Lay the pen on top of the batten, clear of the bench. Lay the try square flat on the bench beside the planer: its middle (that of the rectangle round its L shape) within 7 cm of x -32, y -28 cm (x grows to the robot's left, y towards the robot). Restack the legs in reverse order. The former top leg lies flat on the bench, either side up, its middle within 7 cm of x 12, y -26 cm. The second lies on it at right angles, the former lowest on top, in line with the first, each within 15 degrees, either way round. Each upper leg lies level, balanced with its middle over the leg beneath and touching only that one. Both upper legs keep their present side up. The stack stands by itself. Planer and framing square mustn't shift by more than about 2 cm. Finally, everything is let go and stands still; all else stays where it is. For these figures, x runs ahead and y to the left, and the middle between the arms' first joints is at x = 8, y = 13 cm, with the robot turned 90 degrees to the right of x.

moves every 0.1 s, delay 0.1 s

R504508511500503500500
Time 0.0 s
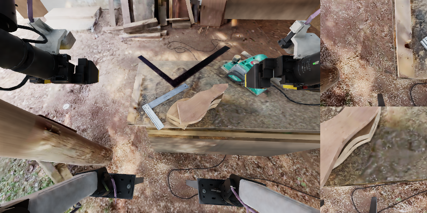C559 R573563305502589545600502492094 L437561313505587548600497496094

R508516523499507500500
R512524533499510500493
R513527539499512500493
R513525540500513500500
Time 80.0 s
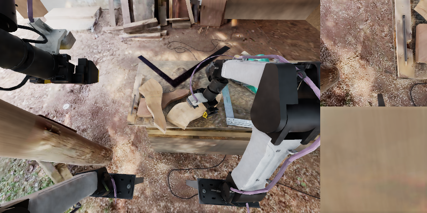C559 R546632326477597489461501592093 L437561313505587548600497496094

hold
hold
hold
hold
R500500500500499500460
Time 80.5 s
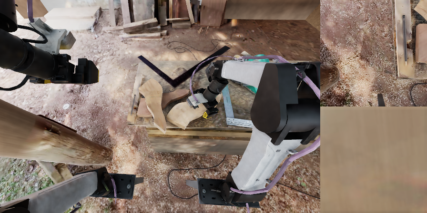C559 R546632326477597489461501592093 L437561313505587548600497496094

R500500500500500500460
R500500500500500500460
R500500500500500500460
R500500500500500500460
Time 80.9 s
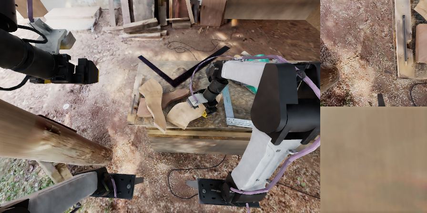C559 R546632325477597489461501592079 L437561313505587548600497496094

R500487500
R500474500
R502452503
R503431505
R508417507501505502490
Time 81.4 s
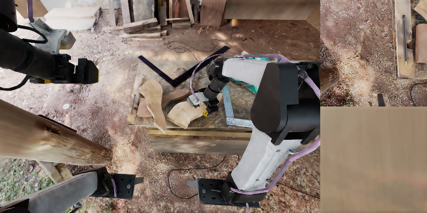C559 R547628326479597488460503592079 L437561313505587548600497496094

R513413503500508502490
R496421493497510503490
R476430486496511503490
R456451484494509503490
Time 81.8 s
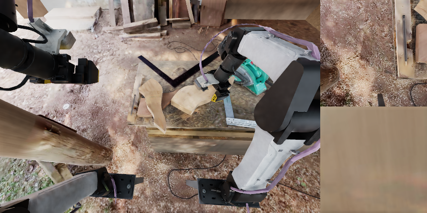C559 R552607333479598495467498594079 L437561313505587548600497496094

R444465485495506504490
R442472490496505504490
R459479494498506504490
R461481498499506504490
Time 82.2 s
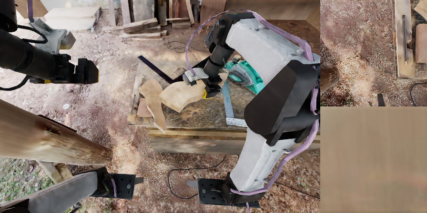C559 R538600331480598491468502595079 L437561313505587548600497496094

R458481499500506505490
R450480502501505505490
R457480500501503505490
R456483498501503505490
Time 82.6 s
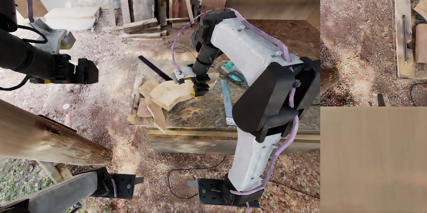C559 R527600332481598491471503596079 L437561313505587548600497496094

R457486498500504505490
R451488500501504506490
R459487500502503506490
R458491500502503506490
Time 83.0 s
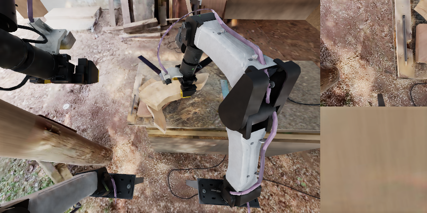C559 R516601333482598490472505596079 L437561313505587548600497496094

R458495502503503507490
R453499506504504507490
R452505506504503507490
R456506506504503507490
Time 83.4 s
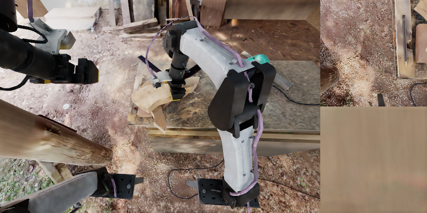C559 R506606332483598488472507596079 L437561313505587548600497496094

R464504507505503508490
R472497508505503508490
R480498506504503508490
R483498504504502507490
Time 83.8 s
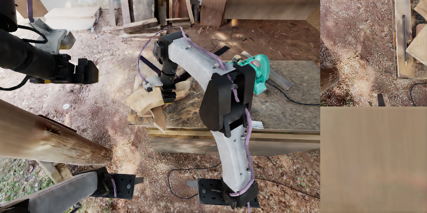C559 R499613333482598489473506596079 L437561313505587548600497496094

R485499502503502507490
R485497501503501507490
R486495501503501506490
R487497501503501505490
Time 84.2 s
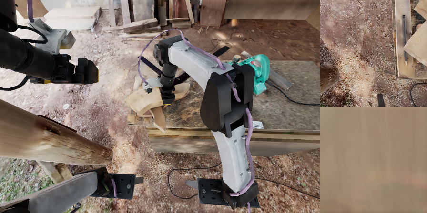C559 R498615334480598490474505597079 L437561313505587548600497496094

R487499500503501505490
R487501500503501505490
R487504501502501504490
R487503501501501504490
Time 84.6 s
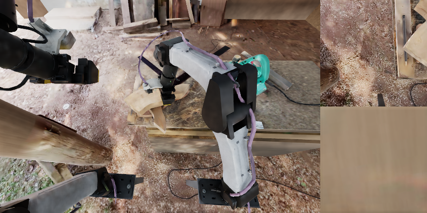C559 R498616334479597491474503597079 L437561313505587548600497496094

R487503500501501504490
R488503499501501503490
R488503499500501503490
R488503500500500503490
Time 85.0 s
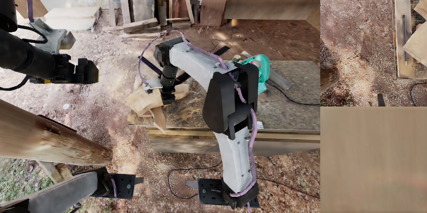C559 R498616334479597492475503597079 L437561313505587548600497496094

R488503499500500503490
R488503499500501503490
R489503500500500503490
R489503500500500503490
R489503500500500503516
R489503500500500503516
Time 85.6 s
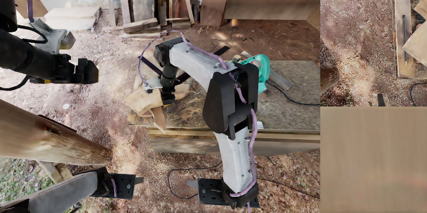C559 R498616334479597492475503597079 L437561313505587548600497496094

R489503500500500503515
R493500499
R499498499
R502497500
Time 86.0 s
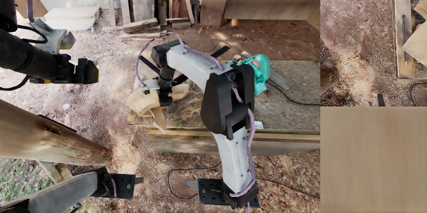C559 R495617334476597492475501597093 L437561313505587548600497496094

R505487500499500504500
R507477500498500508500
R509465501497500512500
R512453502497500515500
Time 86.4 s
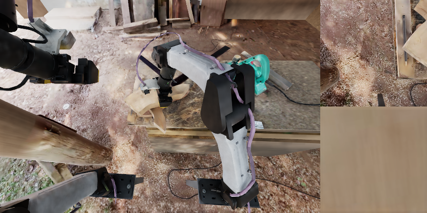C559 R494616333472596490475503597093 L437561313505587548600497496094

R511440497499499513500
R508433487499498510500
R508444471500497508500
R510458459499497506500
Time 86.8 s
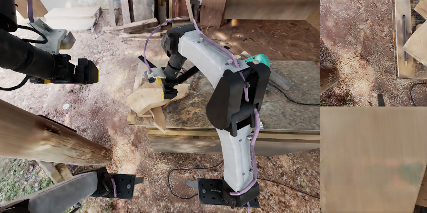C559 R497603335461591489477502597093 L437561313505587548600497496094

R513472454498498505500
R510476465502498505500
R505481480504499505500
R511476485506499499500
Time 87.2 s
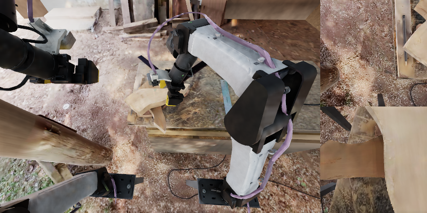C559 R501597322459590484476506597093 L437561313505587548600497496094

R517468486507498494500
R517471488507498494500
R514475489506498495500
R510481493505498497500
